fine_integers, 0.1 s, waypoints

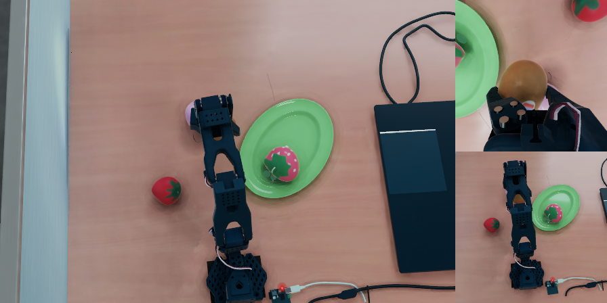R 249 12 74, 12 3 -99, 17 98 4, 56. Camera -338 55 1372, 39 -5 -92, -12 -99 0
24874,1219,7351,2583,30155,535,5569

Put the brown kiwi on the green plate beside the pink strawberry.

24897,1220,7378,2583,30155,535,1566
